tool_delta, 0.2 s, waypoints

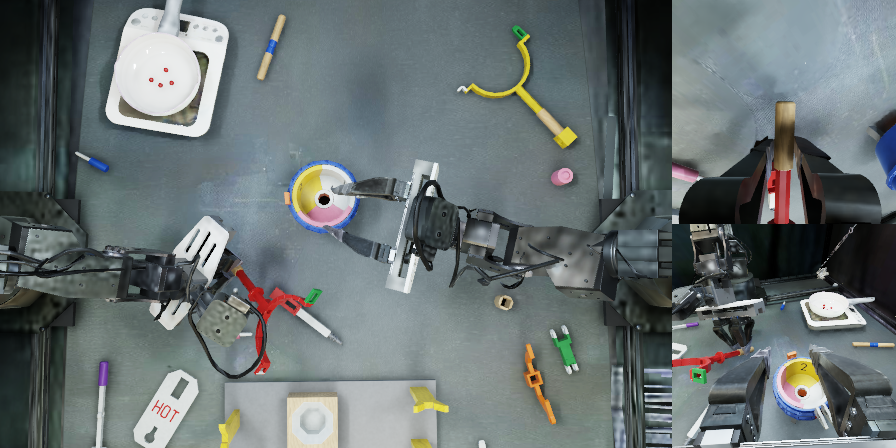R 2 680 60, -95 19 24, 24 -1 97, 37. L -143 807 -7, 43 90 0, 53 -26 81, 13. Camera 849, 0 100 7, 100 0 0

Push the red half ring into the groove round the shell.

R510448442526521498499 L425538509483459483487
